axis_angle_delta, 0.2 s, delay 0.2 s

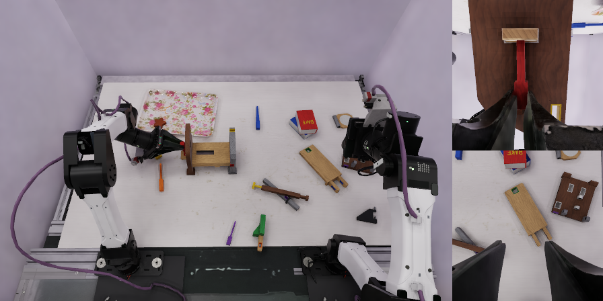R 245 -318 291, 80 1 -60, 1 -100 0, 42. L 352 174 111, 3 -79 -62, 100 4 0, 14. Camera -189 24 952, 53 -1 -85, 0 -100 0

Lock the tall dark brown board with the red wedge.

right position: 0.0 0.0 0.0; rotation: 0.14 0.90 0.41 0.1; gripper: 4.2
left position: 0.0 -0.2 -0.8; rotation: -0.25 -0.94 -0.24 0.4; gripper: 0.0
